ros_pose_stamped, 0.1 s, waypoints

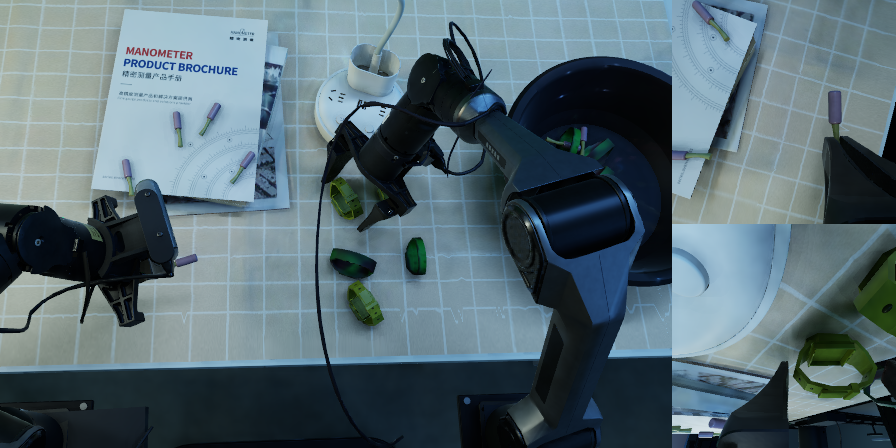R 308 -93 32, -31 40 -87, -82 -57 3, 78. L 192 147 101, 11 -39 -92, -95 -30 1, 5. Camera 5 -1 851, 31 -8 -95, -1 -100 9
right_pose: {position: {x: 0.3077, y: -0.0930, z: 0.0324}, orientation: {x: -0.854, y: 0.451, z: 0.237, w: 0.106}}
right_gripper: {position: 0.0785}
left_pose: {position: {x: 0.1915, y: 0.1474, z: 0.1014}, orientation: {x: 0.790, y: -0.578, z: 0.163, w: 0.126}}
left_gripper: {position: 0.0054}

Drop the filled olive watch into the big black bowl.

right_pose: {position: {x: 0.3126, y: -0.0913, z: 0.0294}, orientation: {x: -0.851, y: 0.458, z: 0.226, w: 0.117}}
right_gripper: {position: 0.0720}
left_pose: {position: {x: 0.1909, y: 0.1479, z: 0.1008}, orientation: {x: 0.789, y: -0.577, z: 0.163, w: 0.129}}
left_gripper: {position: 0.0000}
